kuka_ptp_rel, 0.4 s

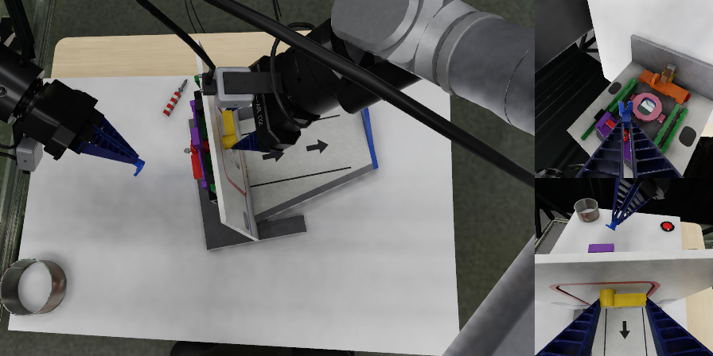R joints -80 -57 98 -80 26 -45 -12, 367 -63 210, -15 74 -65, 98 20 0, 55. L joints -44 28 -11 -53 84 105 -32, 326 94 197, -42 -69 -59, 77 7 -63, 9. Camera 155 -203 856, 21 13 -97, 3 -99 -13

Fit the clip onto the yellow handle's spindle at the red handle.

R: GRIP(13.7)
L: PTP_REL {A1 2.23, A2 0.35, A3 0.26, A4 6.49, A5 9.78, A6 -2.66, A7 -4.63}
L: GRIP(0.0)
